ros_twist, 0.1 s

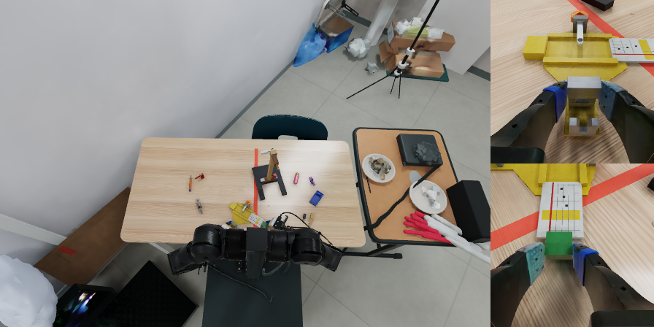R 179 -55 15, 42 75 -50, 87 -49 -1, 23. L 174 99 32, 82 -46 -34, -49 -87 0, 26. Camera -160 24 1328, 46 2 -89, 4 -100 0

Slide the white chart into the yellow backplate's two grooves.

right_twist: {linear: {x: 0.007, y: 0.018, z: -0.001}, angular: {x: 0.00, y: 0.00, z: 0.00}}
right_gripper: {position: 0.020}
left_twist: {linear: {x: 0.000, y: 0.000, z: 0.000}, angular: {x: 0.00, y: 0.00, z: 0.00}}
left_gripper: {position: 0.000}
